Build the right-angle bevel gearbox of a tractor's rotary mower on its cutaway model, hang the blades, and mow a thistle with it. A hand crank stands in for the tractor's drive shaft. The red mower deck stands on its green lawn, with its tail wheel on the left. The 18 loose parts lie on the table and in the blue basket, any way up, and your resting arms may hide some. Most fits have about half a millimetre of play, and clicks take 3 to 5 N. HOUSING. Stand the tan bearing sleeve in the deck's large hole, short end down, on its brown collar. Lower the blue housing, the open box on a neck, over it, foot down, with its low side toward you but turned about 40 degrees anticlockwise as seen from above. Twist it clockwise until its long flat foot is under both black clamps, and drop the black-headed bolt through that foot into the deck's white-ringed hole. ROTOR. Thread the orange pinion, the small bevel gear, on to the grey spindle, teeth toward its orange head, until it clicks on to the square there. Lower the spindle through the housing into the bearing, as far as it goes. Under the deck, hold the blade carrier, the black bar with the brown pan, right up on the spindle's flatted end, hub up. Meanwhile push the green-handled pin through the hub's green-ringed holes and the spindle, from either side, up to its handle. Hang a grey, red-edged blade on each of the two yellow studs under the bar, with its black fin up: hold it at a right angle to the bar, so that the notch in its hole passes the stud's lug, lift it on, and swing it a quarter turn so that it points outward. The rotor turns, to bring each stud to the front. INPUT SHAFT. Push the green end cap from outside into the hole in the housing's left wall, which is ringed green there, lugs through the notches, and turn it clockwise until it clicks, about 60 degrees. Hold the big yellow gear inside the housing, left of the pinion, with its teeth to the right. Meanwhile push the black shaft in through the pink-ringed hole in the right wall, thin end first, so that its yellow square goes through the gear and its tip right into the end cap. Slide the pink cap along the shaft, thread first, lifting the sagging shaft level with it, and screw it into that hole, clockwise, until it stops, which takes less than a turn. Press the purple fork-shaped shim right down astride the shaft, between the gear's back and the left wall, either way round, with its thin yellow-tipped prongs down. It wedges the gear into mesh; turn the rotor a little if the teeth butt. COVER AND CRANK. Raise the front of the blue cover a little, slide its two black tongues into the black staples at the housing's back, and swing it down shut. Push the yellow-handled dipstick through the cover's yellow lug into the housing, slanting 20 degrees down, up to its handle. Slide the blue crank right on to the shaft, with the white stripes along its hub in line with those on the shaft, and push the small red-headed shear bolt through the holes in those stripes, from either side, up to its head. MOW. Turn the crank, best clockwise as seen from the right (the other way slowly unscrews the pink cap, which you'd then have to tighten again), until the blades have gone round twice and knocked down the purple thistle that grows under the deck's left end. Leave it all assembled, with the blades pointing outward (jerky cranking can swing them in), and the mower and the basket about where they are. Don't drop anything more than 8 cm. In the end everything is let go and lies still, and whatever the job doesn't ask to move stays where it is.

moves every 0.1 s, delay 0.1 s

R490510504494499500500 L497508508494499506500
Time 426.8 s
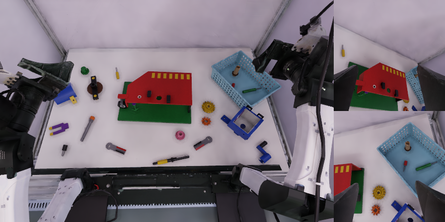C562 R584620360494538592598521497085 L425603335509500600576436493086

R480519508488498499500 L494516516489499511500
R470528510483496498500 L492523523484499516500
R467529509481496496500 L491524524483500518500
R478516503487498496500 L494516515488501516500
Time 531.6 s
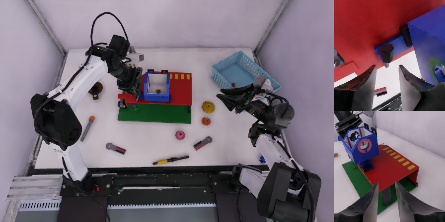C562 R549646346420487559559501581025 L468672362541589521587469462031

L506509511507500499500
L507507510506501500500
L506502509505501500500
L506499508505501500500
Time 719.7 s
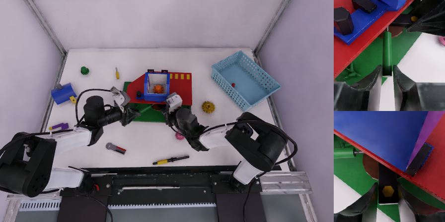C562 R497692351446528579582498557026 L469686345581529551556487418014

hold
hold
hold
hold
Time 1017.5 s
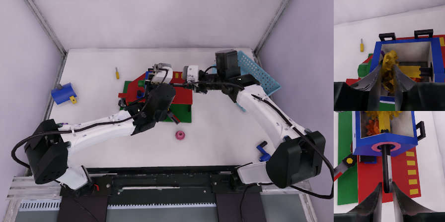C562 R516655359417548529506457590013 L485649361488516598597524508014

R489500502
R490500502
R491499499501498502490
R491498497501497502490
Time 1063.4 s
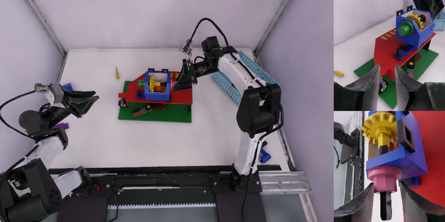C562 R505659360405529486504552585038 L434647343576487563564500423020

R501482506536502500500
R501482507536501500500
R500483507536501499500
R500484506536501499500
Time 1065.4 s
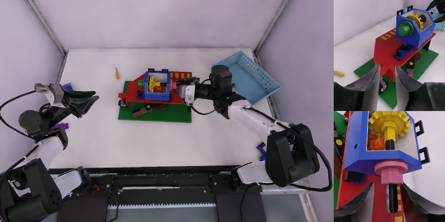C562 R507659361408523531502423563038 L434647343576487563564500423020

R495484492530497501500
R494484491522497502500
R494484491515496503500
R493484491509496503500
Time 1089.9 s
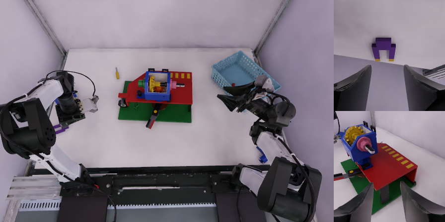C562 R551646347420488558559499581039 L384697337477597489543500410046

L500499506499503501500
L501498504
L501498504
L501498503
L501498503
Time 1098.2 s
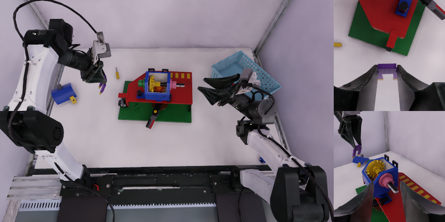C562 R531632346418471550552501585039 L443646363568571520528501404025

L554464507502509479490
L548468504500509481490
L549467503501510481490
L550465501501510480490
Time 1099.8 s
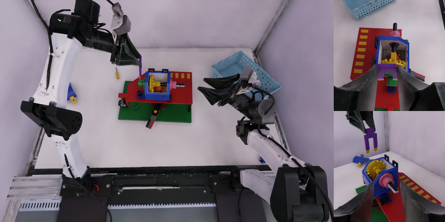C562 R531632346418471550552501586039 L479625365594535500501499400025

L518491491500507491490
L513486490503506492490
L510484489504505492490
L509487488503505493490
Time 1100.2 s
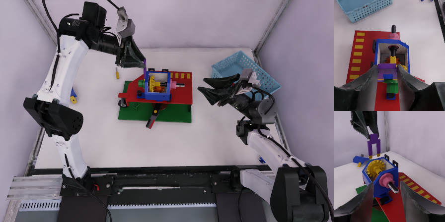C562 R531632346418471550552501586039 L481629365594533498499496400025

L509484488504505493490
L509480489505504493490
L509481490504504493490
L509481490503504493490
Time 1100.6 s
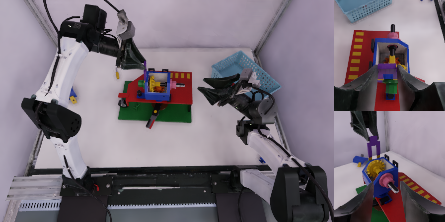C562 R531632346418471550552501586039 L481630364594533498499498400025

L509481491502504494490
L509481491502505494490
L509481491502505494490
L509482491502505494490
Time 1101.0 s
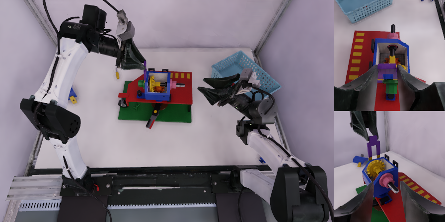C562 R531632346418471550552501586039 L482628364595531497497498400026

L506488494502503496490
L500496499
L496499502
L496501502
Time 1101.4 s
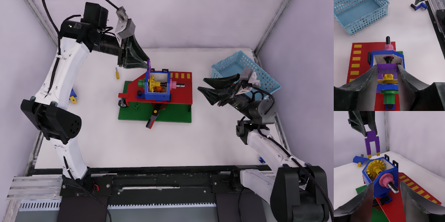C562 R531632346418471550552501586039 L484625362596526493493500400026

L496502502
L497503502
L498504502
L498504502
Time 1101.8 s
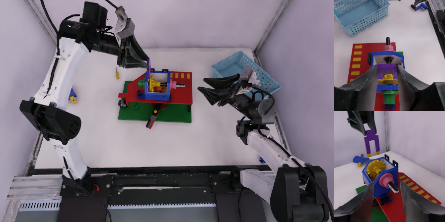C562 R531632346418471550552501586039 L484624362596526494493501400026

L499504502
L499504502
L499504502
L498504502
L499504501
L499503501
L499503501
hold
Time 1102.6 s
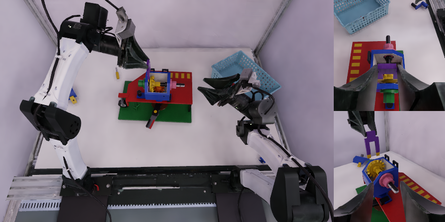C562 R531632346418471550552501586039 L484625362596527494494500400026

hold
hold
L499502499
L499505498499499500490
L499506497
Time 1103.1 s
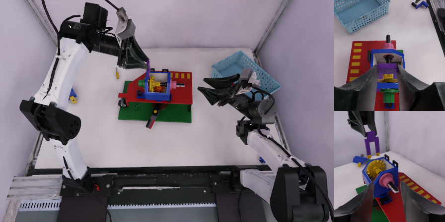C562 R531632346418471550552501586039 L484626361596528494494499400026

L500506499
L500504501
L501503502
L501502502
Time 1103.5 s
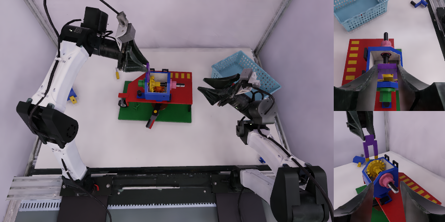C562 R531632346418471550552501586039 L483628360596528494495498400026

L501500502
hold
hold
hold
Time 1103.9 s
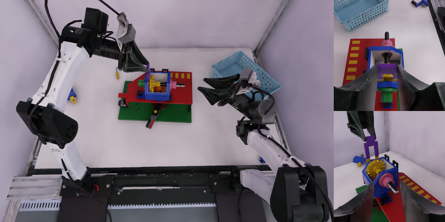C562 R531632346418471550552501586039 L484629361596528495495499400026

hold
hold
hold
hold
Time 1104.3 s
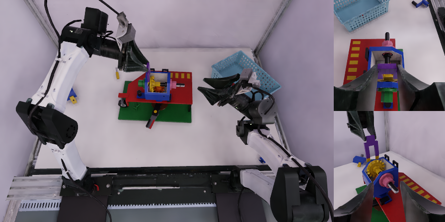C562 R531632346418471550552501586039 L484628361596527495495499400026

hold
L500503500
L500506500
L500508501
L500505501
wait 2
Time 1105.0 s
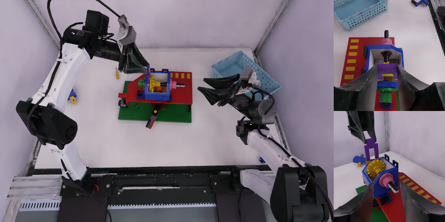C562 R531632346418471550552501586039 L484631361596528495495498400026

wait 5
L498501500
L495502501501500500490
L495501501
L496501501
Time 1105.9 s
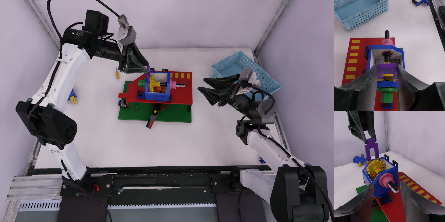C562 R531632346418471550552501586039 L483630361596528495495500400026

L497501499
L498501499
L498501499
L497501499
L498501499
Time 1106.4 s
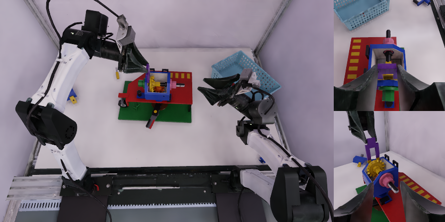C562 R531632346418471550552501586039 L483630361596528495495500400026

L498501499
L498501499
L498501499
L498501499
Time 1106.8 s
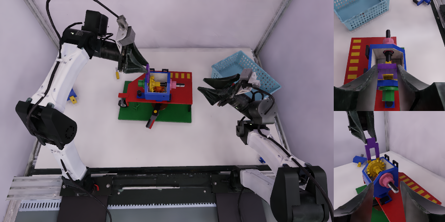C562 R531632346418471550552501586039 L483631361596528495495501400026

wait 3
L499502501
L499504503
L500506503
L500509503
L501512503
L502512503
L502507504
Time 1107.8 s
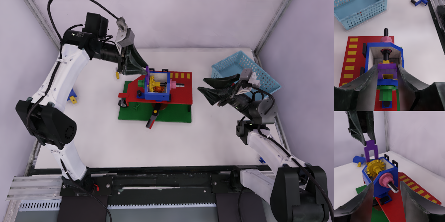C562 R531632346418471550552501586039 L482632361596526494494498400026

L503507505
L503508505
L503508505
L503508505
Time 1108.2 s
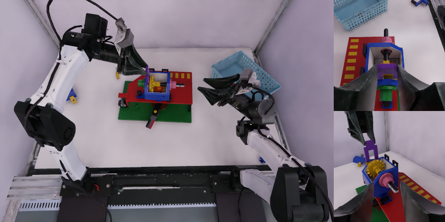C562 R531632346418471550552501586039 L482632360596526494494500400026

L503508506
L503507505
L503507505
L502507505
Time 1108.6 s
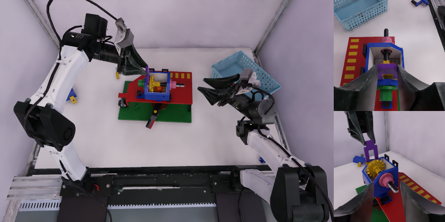C562 R531632346418471550552501586039 L482632361596526495495499400026

L502507505
L502507504
L501504503
L499502502501500500490
L498499501
L498499501
L500502501
L502504502501500502490
L503507504
L503509505501499503490
L502510505501499503490
L503512504501499503490
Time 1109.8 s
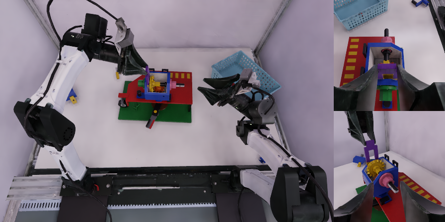C562 R531632346418471550552501586039 L482632361596526495495499400026

L502515504502499503490
L502518504502500503490
L502519504502500503490
L502522504501500503490
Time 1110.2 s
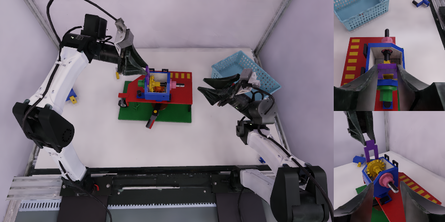C562 R531632346418471550552501586039 L482632361597525495495500400025

L502525504500500503490
L501527505500499504490
L501530506499499505490
L500533506498498506490
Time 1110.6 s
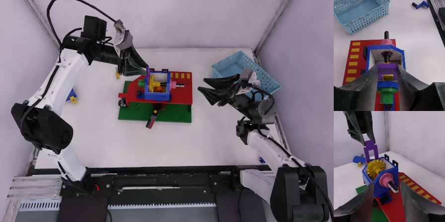C562 R531632346418471550552501586039 L483632360597522494494503400025

L500534507497498506490
L499537507496497507490
L500500500500500500490
hold
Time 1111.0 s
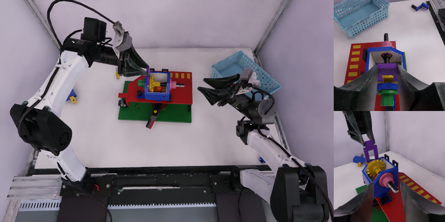C562 R531632346418471550552501586039 L483632359598520494492506400025

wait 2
L498500503498499500490
L497498505496498500490
L497496506495498500490
L497495507494498500490
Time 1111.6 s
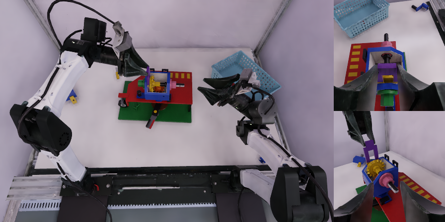C562 R531632346418471550552501586039 L483632360598520494493504400025

L497495506495499500490
L497495504496499499490
L497495502497499499490
L497495501
